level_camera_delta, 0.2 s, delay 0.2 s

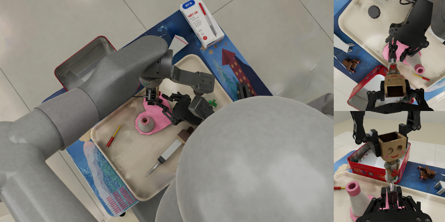R -6 1152 211, -84 26 47, 49 1 87, 20. L -37 1065 230, -1 100 0, -8 0 -100, 36. Camera 1241, 0 99 16, 100 0 0

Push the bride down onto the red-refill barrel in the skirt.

R483505511500500500501 L500500500500500500488
